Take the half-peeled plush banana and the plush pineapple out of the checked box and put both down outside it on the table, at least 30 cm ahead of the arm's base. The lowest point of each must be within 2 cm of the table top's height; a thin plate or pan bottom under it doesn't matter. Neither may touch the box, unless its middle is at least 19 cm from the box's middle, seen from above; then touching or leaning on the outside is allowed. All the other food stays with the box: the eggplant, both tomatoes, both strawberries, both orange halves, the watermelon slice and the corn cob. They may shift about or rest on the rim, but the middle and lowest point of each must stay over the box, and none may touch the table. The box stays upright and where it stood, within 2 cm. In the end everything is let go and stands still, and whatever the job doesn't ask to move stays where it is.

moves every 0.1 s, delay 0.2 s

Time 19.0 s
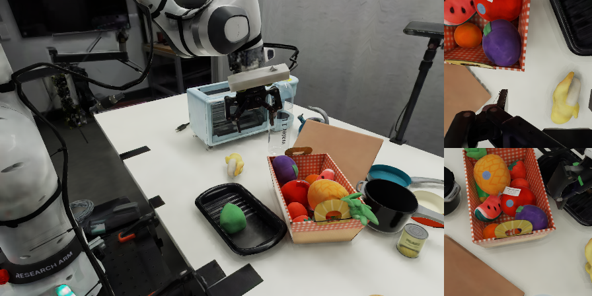C530 R526582413514599499401514492088e433463349

R528504468503494496500
R523503474503496496500
R524504473503496496500
R526505473503495496500
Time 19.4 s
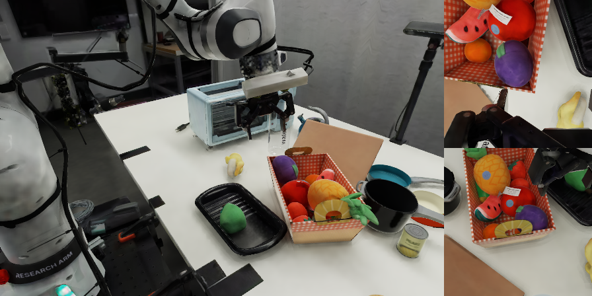C530 R532583404514599500402514487088e434463348

R530507469503494496500
R525507475502496496500
R527508474502496496500
R529509474502495496500
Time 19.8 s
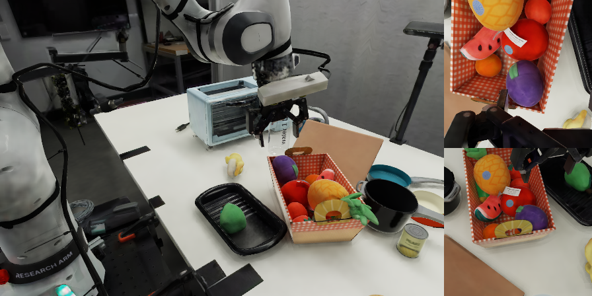C530 R539583394515599502403515482088e435463346

R533509469502494496500
R529508476502496496500
R531507475501496496500
R531506478501496496500
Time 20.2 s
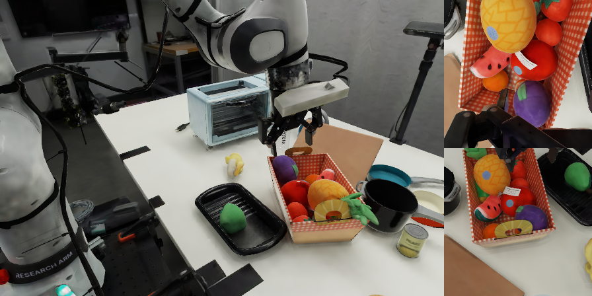C530 R544585385515599504404516478088e437463346

R532506478501496496500
R531506479501497496500
R527506484501498496500
R525505487501498496500
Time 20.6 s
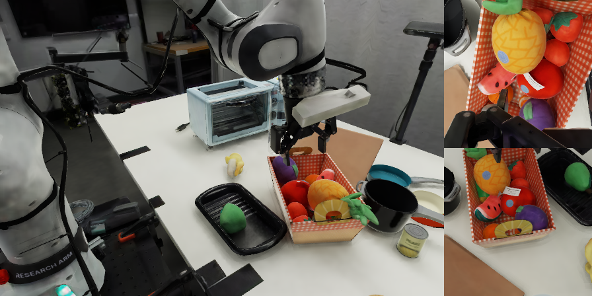C530 R549586378516599505405517474088e440464345

R522505490500498496500
R521504491500498496500
R520504491500499496500
R519504491501499496500
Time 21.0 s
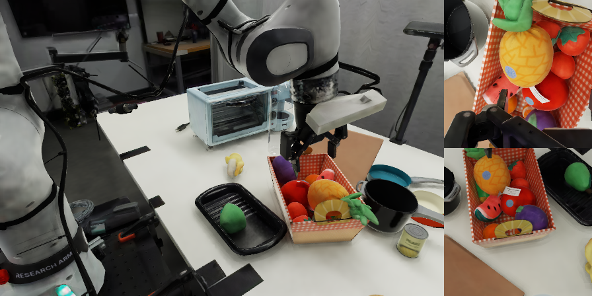C530 R552587375516599506406517472088e442465345

R519504491501500496500
R519504491500500496500
R518503492500500496500
R516503495500500496500
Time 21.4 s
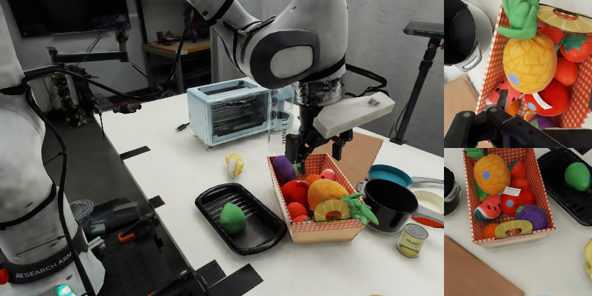C530 R554587372516598506406518471088e443465345

R514503497500500496500
R512503498500500497500
R512503498500501497500
R512502498500501497500
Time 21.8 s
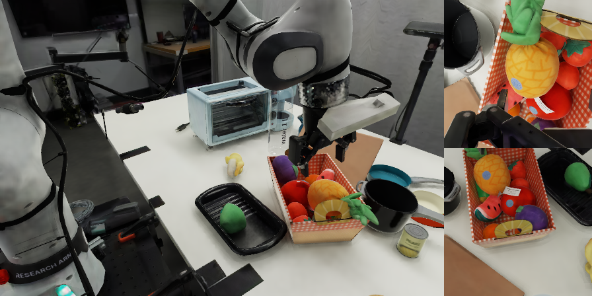C530 R555587372517598506406518470088e444465345

R510502498500501497500
R507502499
R503501501
hold
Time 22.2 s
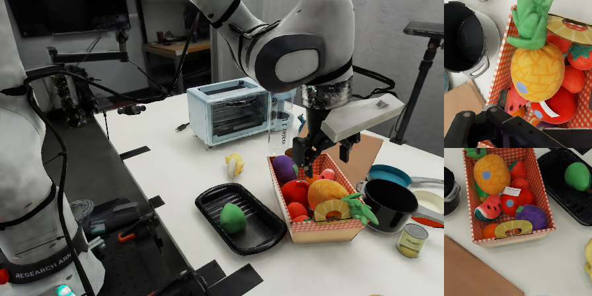C530 R558588371519598506407520471088e445466346

R499499502
R499499501
hold
hold
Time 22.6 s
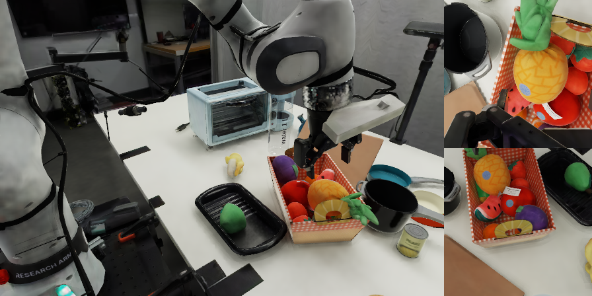C530 R558588371520598506407521471088e446466346

hold
R502510501
R505521501
R507533502
R508540502
R506532502
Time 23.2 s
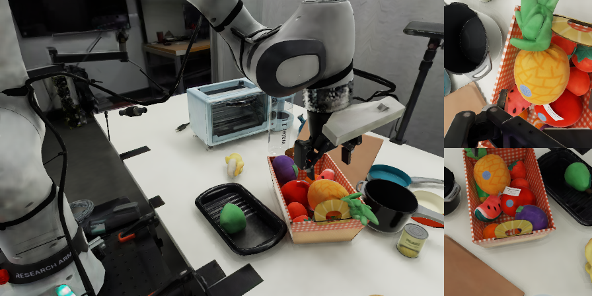C530 R559593371520598506406521471088e449468348

R506528503
R506523504
R506521505
R505518504
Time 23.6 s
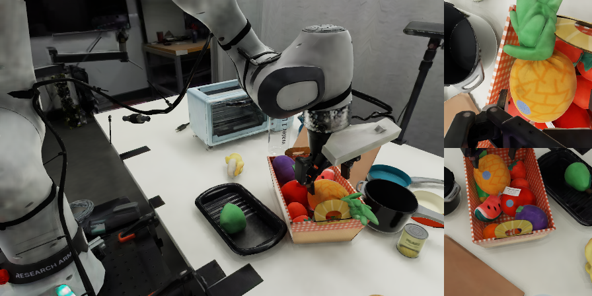C530 R560600371520598506406520471088e454470350

R505517503
R504514503
R504513502
R503512502
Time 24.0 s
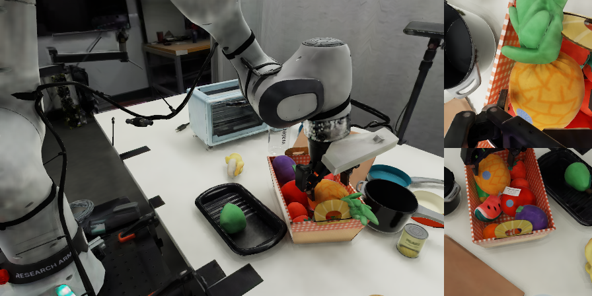C530 R561605371520598505406520471088e457472351

R503512502
R503511502
R503509502
R502506501
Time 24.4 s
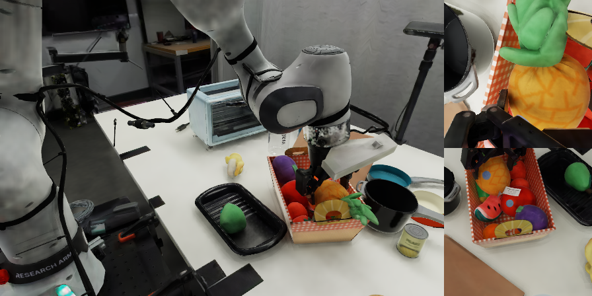C530 R561608372520598505406520471088e459473352

R502504501
R502502501
R501502501
R501502501
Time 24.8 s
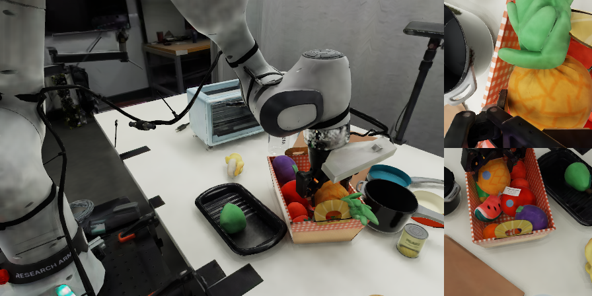C530 R562609372520598505406520471088e460474352

R501502500
hold
hold
hold
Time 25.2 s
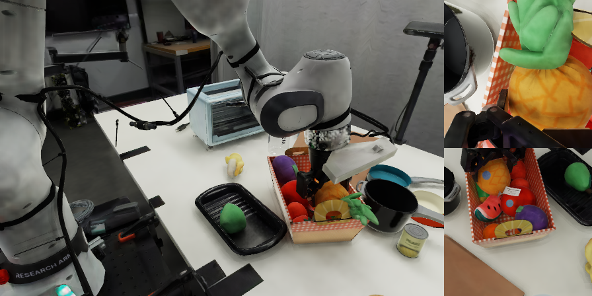C530 R562609372520598506407520471088e460474352

hold
hold
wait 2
R500499500500500500460
R500500500500500500460
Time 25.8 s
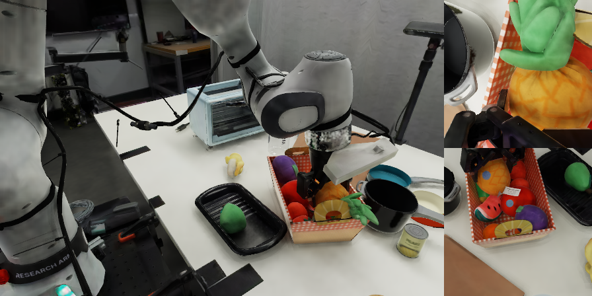C530 R562610372519598506407520471088e461474352

R500500500500500500460
R499501500500500500460
R499501500500500500460
R499501500500500500460
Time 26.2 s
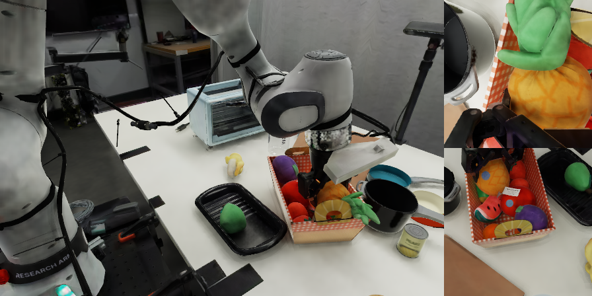C530 R562609372520598506407521471081e461474352

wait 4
R499485500
R499469500
R499446500
R497426499
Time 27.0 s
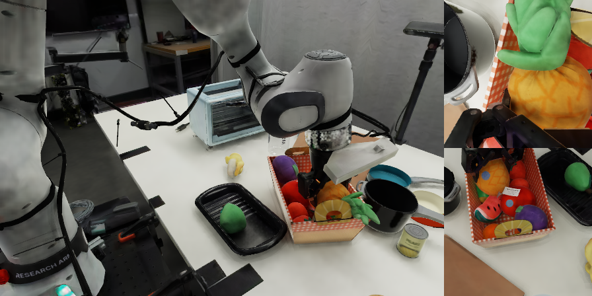C530 R563609372520598507407521471081e459473351

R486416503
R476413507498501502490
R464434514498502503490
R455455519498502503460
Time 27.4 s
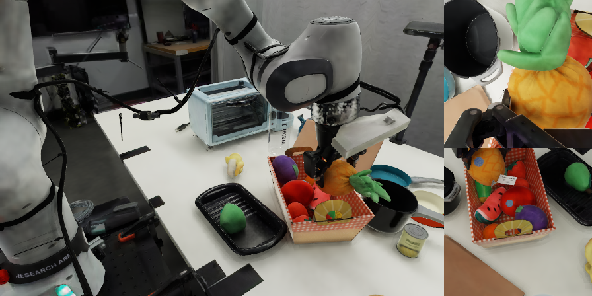C530 R564590375522597508408523470077e451469348

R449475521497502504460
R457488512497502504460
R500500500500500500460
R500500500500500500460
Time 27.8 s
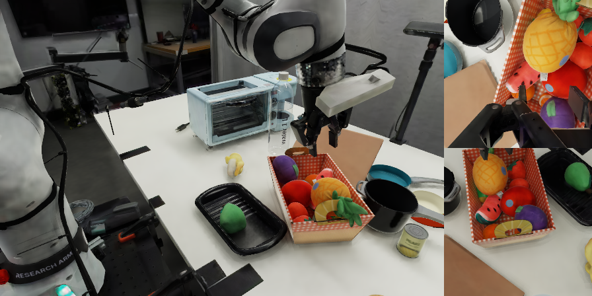C530 R555579383520598509407522470046e442465346

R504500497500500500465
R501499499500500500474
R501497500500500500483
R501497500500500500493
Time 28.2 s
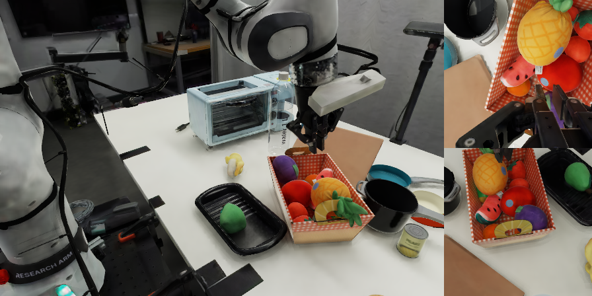C530 R555580383520598509407522469007e441464346

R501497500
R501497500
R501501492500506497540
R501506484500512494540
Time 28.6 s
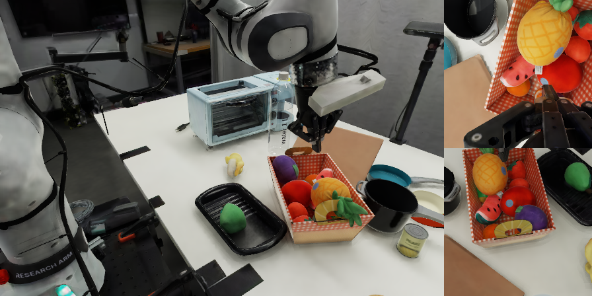C530 R555580383520598509407522469000e441464346

R499510477500516492540
R495513474499517492540
R493512476499515492540
R492507482500511494540
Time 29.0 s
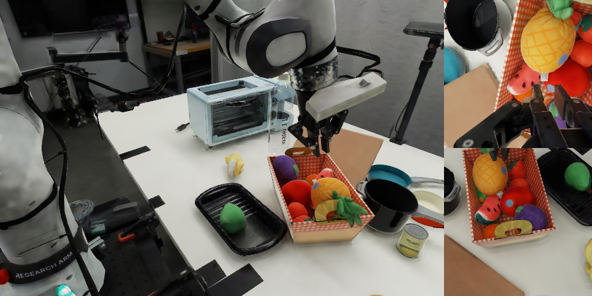C530 R557582379527596507406528480030e441464346

R491504485500509495540
R492502486500508496540
R492501485500508496531
R492501485500508496523
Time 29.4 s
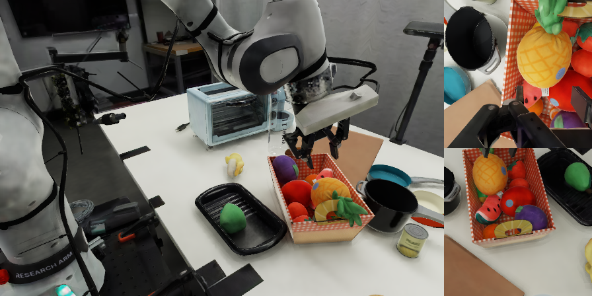C530 R557585376533594504406533490070e441464345

R492501485500508495514
R491501486500508496505
R491499489500506497500
R491498492500504498500
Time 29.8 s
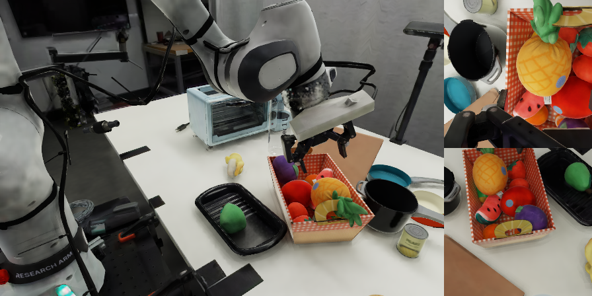C530 R557587373536593502407536495089e441464345

R492496493
R492496494
R492496494
R492496494
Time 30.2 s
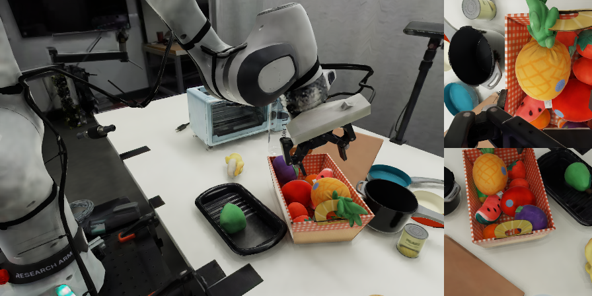C530 R557587373537593501407537497089e441464344

R492496495
R494496496
R496498498
hold
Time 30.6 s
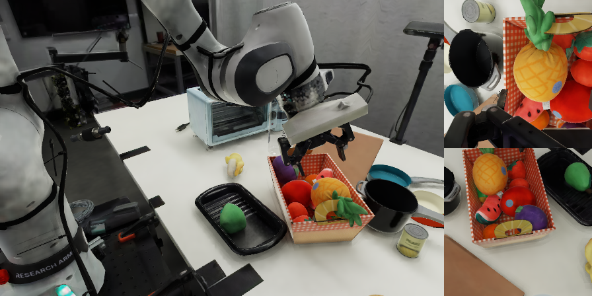C530 R555586371537593501407537498089e439464344

hold
R502501500
R502501501
R502501501
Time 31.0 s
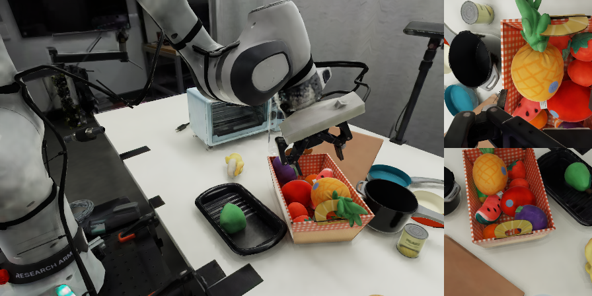C530 R554586371537593501407538498089e438463343

R502501501
R502501501
R502501501
R502501501
R502501501
R502501501
R502501501
R502501501
R502501501
R502501501
R502501501
R502500500
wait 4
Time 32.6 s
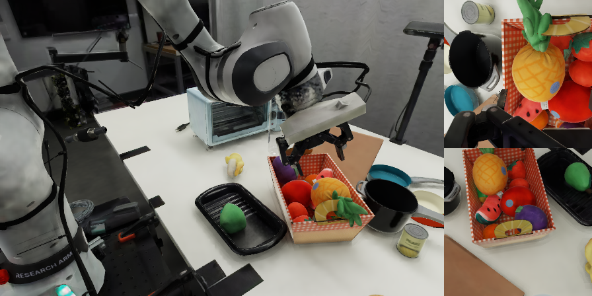C530 R555586371538593501407538498089e440464344

hold
R506511501
R512523501
R517535501
R520542500
R517533499
R516530499
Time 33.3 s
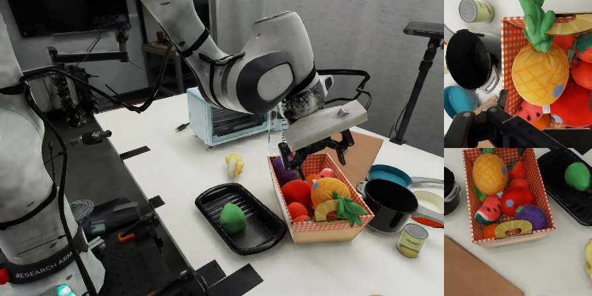C530 R557593372538593501407538498089e445466346

R515525500
R513522500
R511519500
R509516500
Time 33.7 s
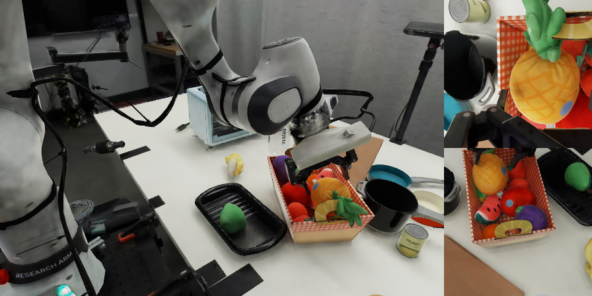C530 R561601371537593500407537497089e453470349

R508514500
R507512500
R506511500
R505510500
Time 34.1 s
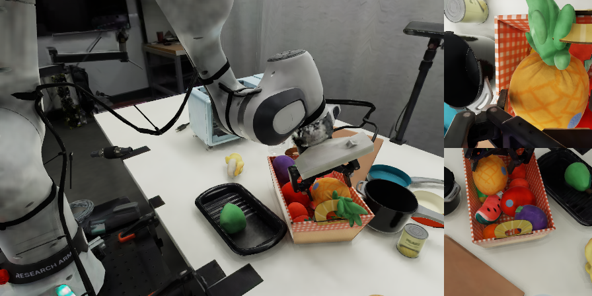C530 R563606371537593500407537497089e457472351

R505510500
R504508500
R504506500
R503503500
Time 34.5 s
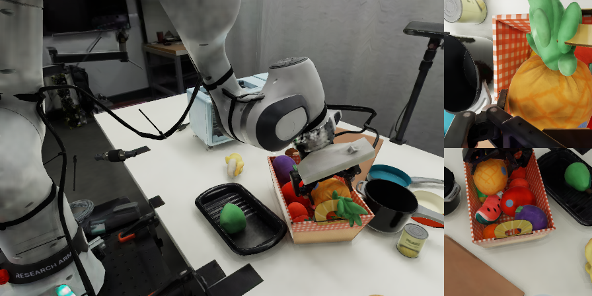C530 R564609371537593500407537497089e459474352

R502501501
hold
hold
hold
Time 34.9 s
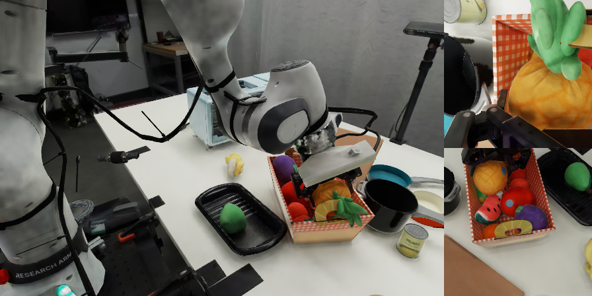C530 R565609371538593500407538497089e460474352

hold
hold
hold
R500500499500499500460
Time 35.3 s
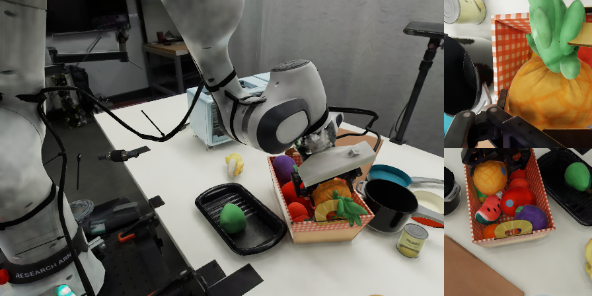C530 R565609372537593501407537499089e460474352

R500500499500499500460
R500500499500499500460
R498502498499500501460
R498502498499500501460
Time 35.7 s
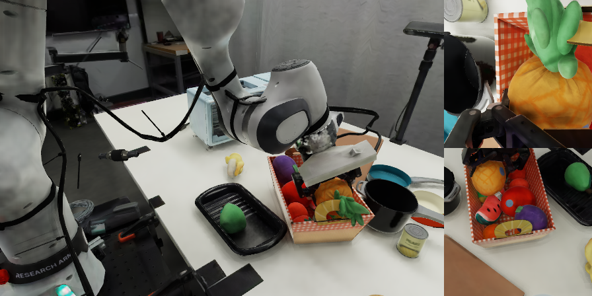C530 R565609372538593501408538498082e461474352

R498502498499500501460
R498502498
R498502498
R498502498
R498502498
R498494498
R498486499
R498476498
R498467499
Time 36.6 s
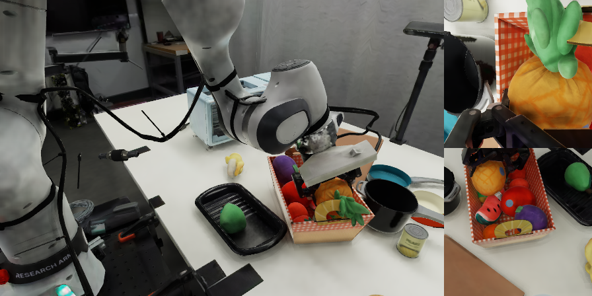C530 R565609372537593501407537498082e460474351

R499458500
R498453501
R497461501
R496471502
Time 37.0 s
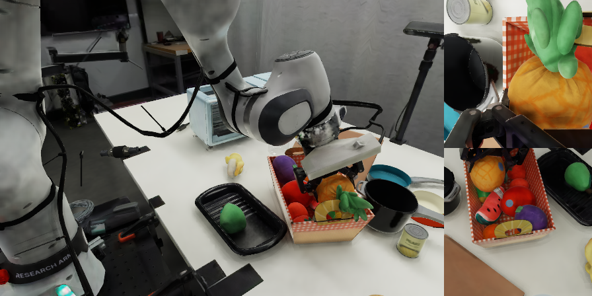C530 R566603371537593500407537497082e457472350

R496481502
R495488503
R495490503
R495490502
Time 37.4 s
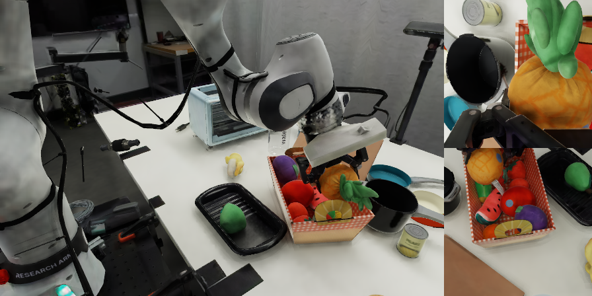C530 R566598371537593500407537497082e454470349

R496491501
R496494500
R497498499
R498501499
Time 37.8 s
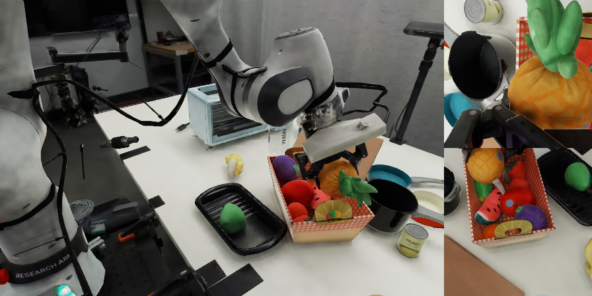C530 R565595371537593500407537498082e452469348

R500502500
R501502500
R502501501
R502501501
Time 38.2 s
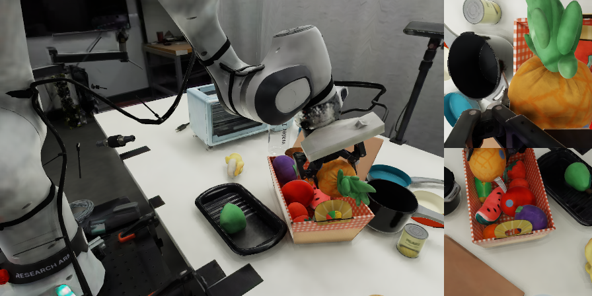C530 R564595371537593500407537498082e450468347

R502485501
R501470501
R491452509
R481440516
R470450523
R462466528
